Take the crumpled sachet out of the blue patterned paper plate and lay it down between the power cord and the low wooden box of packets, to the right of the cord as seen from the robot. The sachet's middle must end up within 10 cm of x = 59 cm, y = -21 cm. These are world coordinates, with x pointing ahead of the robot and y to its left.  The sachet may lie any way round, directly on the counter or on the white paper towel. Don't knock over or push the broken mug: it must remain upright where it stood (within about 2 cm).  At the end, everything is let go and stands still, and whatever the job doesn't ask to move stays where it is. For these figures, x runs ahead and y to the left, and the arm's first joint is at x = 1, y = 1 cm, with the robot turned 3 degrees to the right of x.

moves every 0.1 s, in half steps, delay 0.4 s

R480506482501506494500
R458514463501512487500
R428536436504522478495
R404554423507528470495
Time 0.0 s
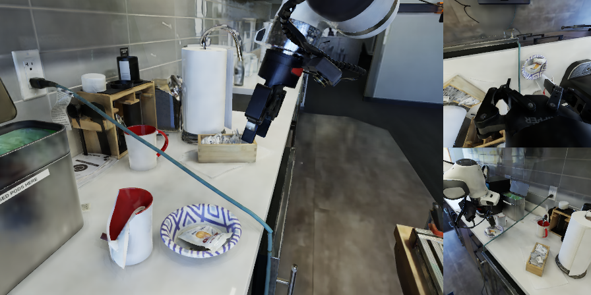C523 R516554380470595490460478411088e629446330

R395578423508534464489
R392598428509536462492
R411602450505534465490
R429600467504532467495
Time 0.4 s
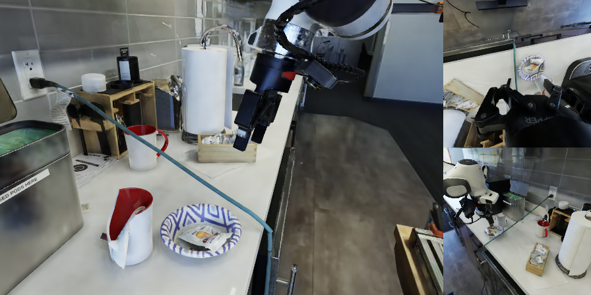C523 R511556373475597492453481414085e624445330

R452582489503524475500
R469564501503516484500
R480536504502508490500
R489514504503506495500
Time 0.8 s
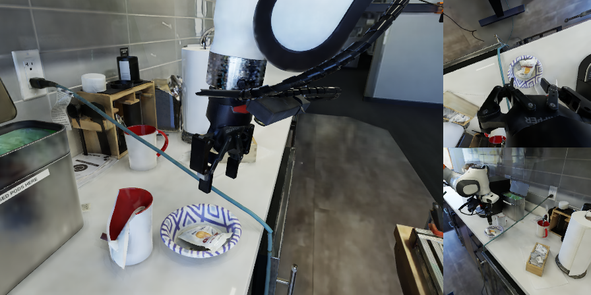C523 R499569360491600498438493422072e606447332

R492498503
R492492503
R495492502
R497494503
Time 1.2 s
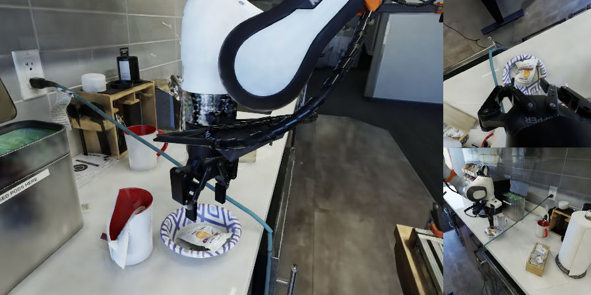C523 R495580359499600499432498427071e593450335

R498496499
hold
hold
hold
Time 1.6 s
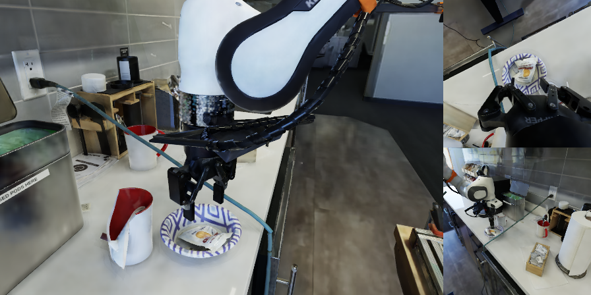C523 R494580360499600499431499427071e592450335

hold
hold
hold
R503524493
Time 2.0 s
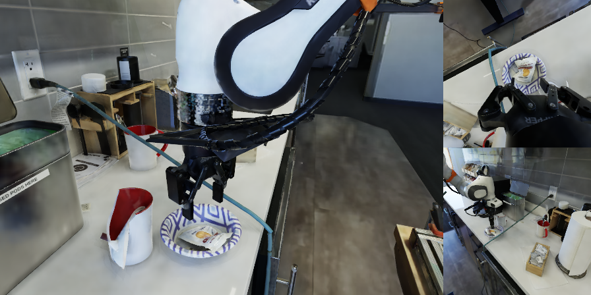C523 R494579359500600500431500428071e592450335

R507546485500504500500
R506566487500508500500
R502580490499510502500
R500574496501506503500
R500562500
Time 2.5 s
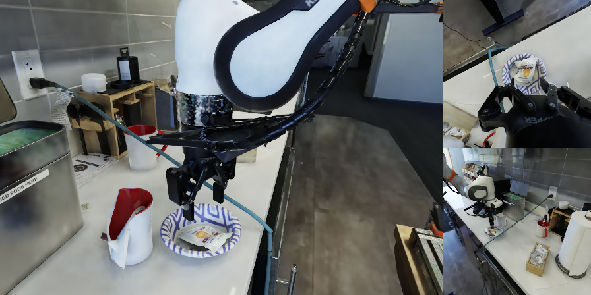C523 R494580359501600500431500428071e591451335

R497544501
R497530501502502505500
R497518501501502507500
R499508502501502507500
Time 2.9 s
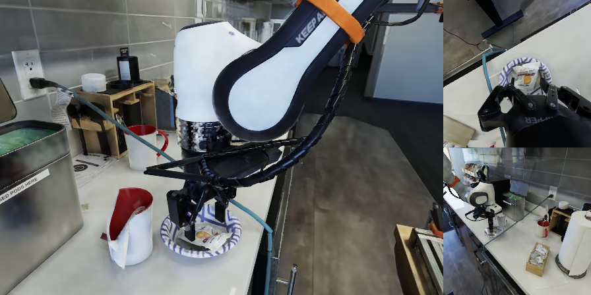C523 R495590357502600499428501431071e586453337

R499504502500500504460
R502502501500500504460
R502502501500500504460
R502502501500500504460
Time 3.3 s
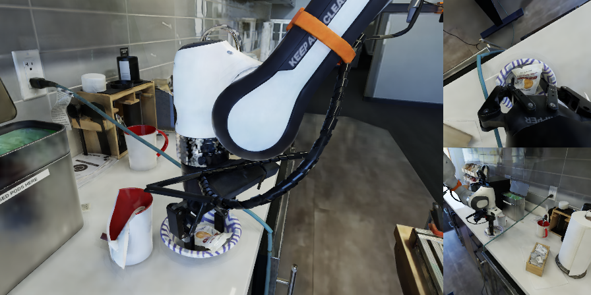C523 R495595357502600500428502431071e582455338

R504502502500500504460
R506502501501500503460
R508480502499500502460
R508458502
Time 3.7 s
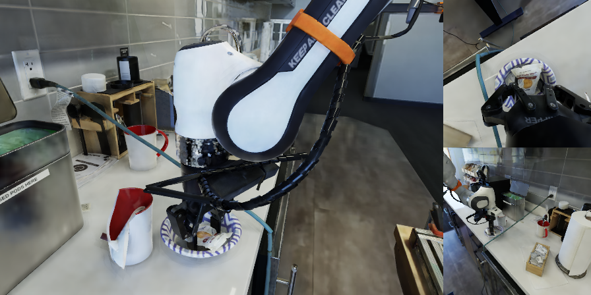C523 R494595357502600500428501431054e582455338

R508412506
R507370510
R510342522
R507330532
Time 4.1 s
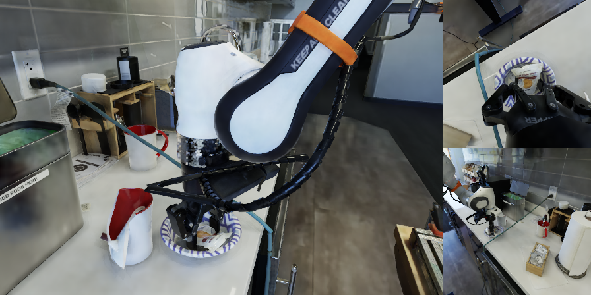C523 R494595358500600500427500431053e583455337

R510352540
R511382543
R508428530
R506462516495498496490
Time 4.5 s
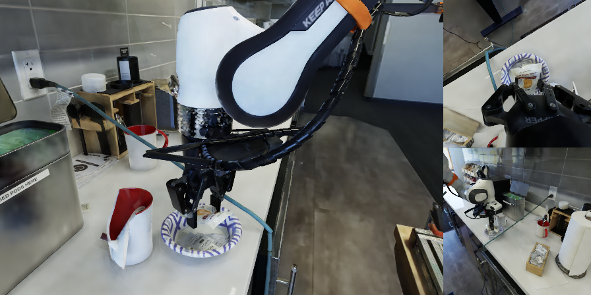C523 R494581360500600501427500432053e591451336

R501482503495496496490
R498488499495496496490
R498488499495496497490
R498488499496496498490
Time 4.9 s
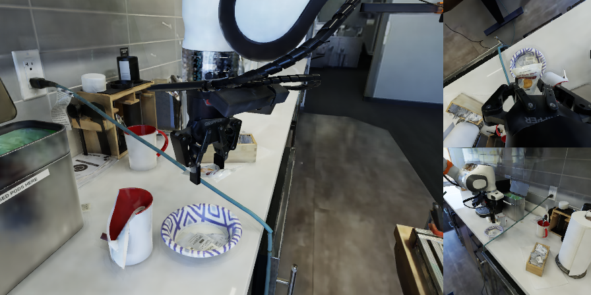C523 R495565366499600502426500432053e600448334

R496488500
R497492501
R497494501
hold
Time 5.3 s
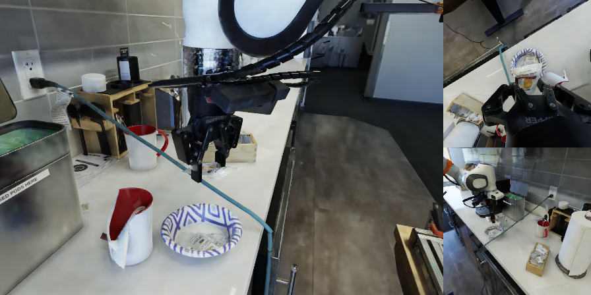C523 R496564366499600501427500432053e600448334

hold
hold
hold
hold
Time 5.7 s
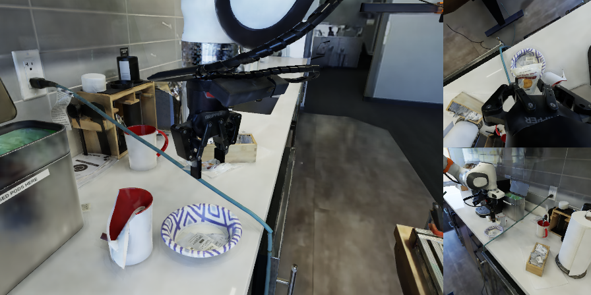C523 R495563366500600500428500431053e600448334

hold
hold
R502500529
R501496560
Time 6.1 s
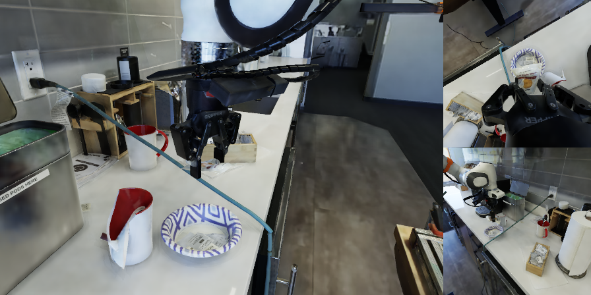C523 R495563366500600500428500431053e600448334

R501488604504500502490
R500482639505500504490
R500484658509500509490
R500488667513500510490
R495508665517498515490
R491528663521498516490
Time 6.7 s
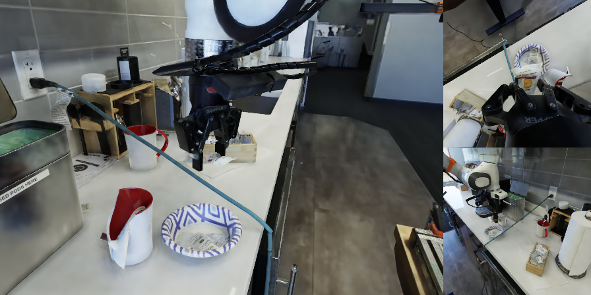C523 R496562375499600500427499431053e599448336

R491566648521498516490
R492594633522498515490
R491624601522498515490
R493644574520496514490
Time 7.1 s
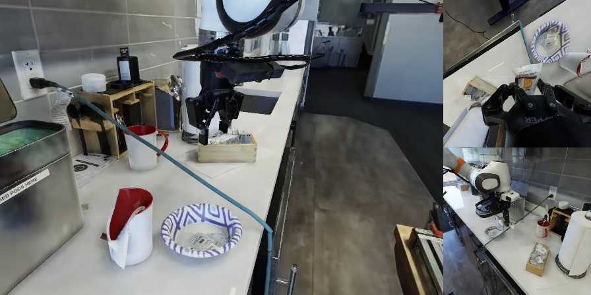C523 R497560399493600505427498432053e597449340

R493634543517496510490
R495618524514496509490
R496584514510498507490
R498558510506498505490
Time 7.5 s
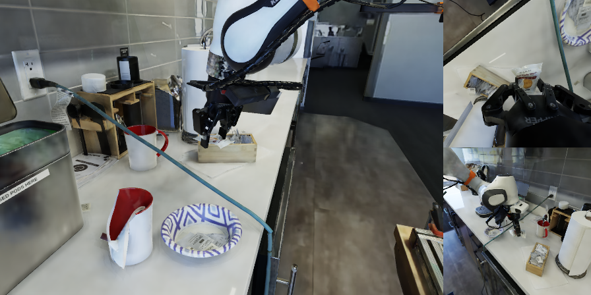C523 R496573418485598514426499432053e590454347

R497534507505498504490
R497520505505498504490
R496508505505498504490
R496502505505498504490
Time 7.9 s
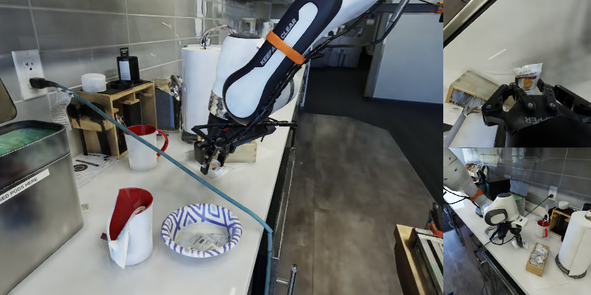C523 R496592422482597519427500432053e580460353

R497498503505498504524
R497498503505498504524
R497496503503498503524
R497496503503498503516
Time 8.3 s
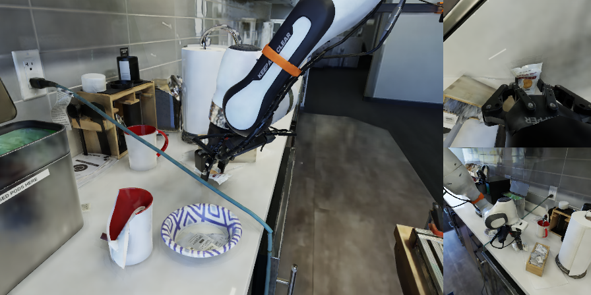C523 R496596422482597519427500432053e578462354

R500478500504498502508
R503460497
R512424488
R520388481
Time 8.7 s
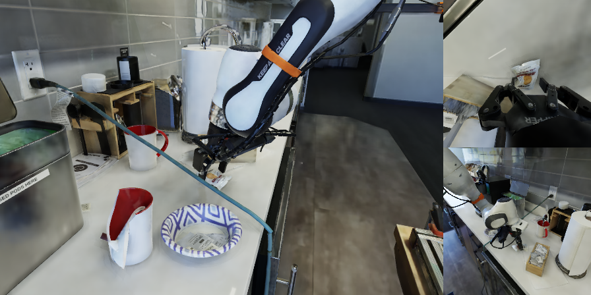C523 R496596423481596520427500432073e578462354

R532376469499498497511
R543376460499498497511
R546398457500500496509
R547420460
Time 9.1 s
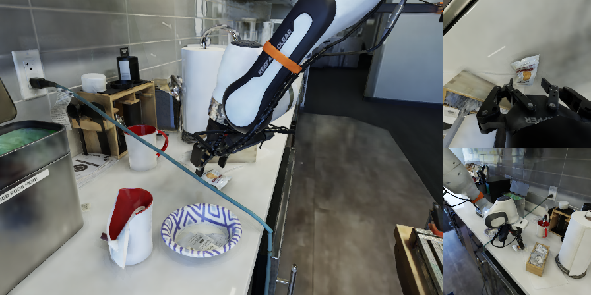C523 R495592424479596521427499432077e580461353

R539452467
R531474477
R524490482
R519496487498504495500
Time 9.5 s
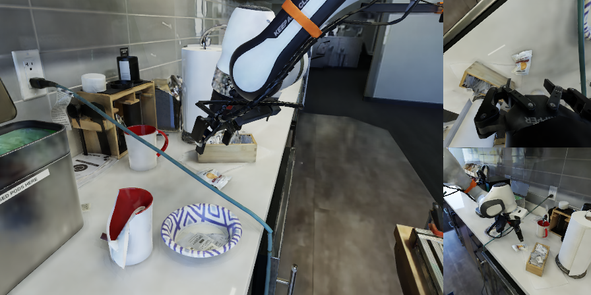C523 R496576421478595521428499431088e589454347

R517496488
R516494490
R513492491
R508492493
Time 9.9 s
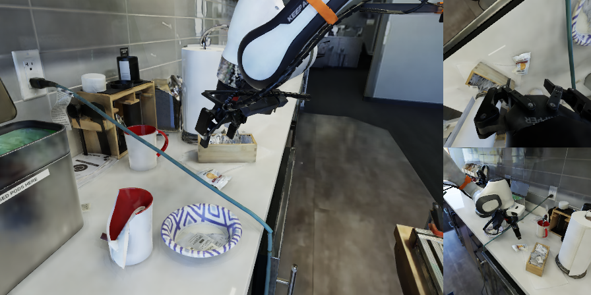C523 R499572419478595521428499430088e593451345

R505494494
R503496497
hold
hold
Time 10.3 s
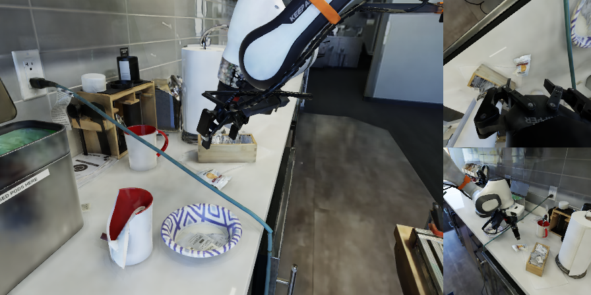C523 R500572418480596521427500431088e594451344

hold
R497502501
R497502503
R497502503
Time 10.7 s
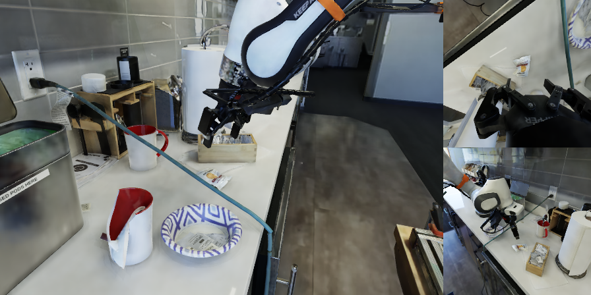C523 R501571417481596520427500432088e595451344

R497502503
R497502503
R497502503
R497502503
R497502503
R497502503
R497502503
R497502503
R497502503
R497502503
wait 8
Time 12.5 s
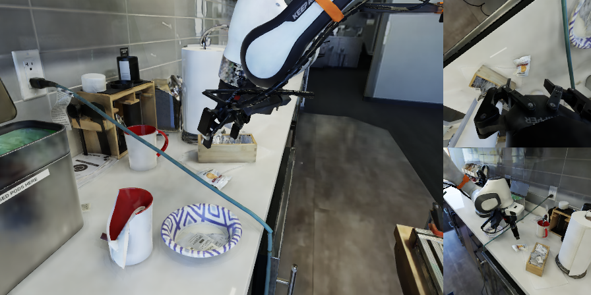C523 R501571418481596521427500432088e595451344

hold
hold
hold
hold
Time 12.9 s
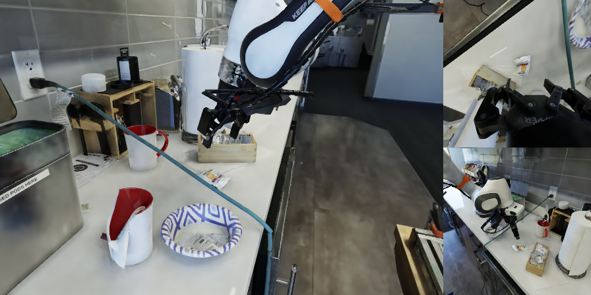C523 R501571418481596521427500432088e595451344

done
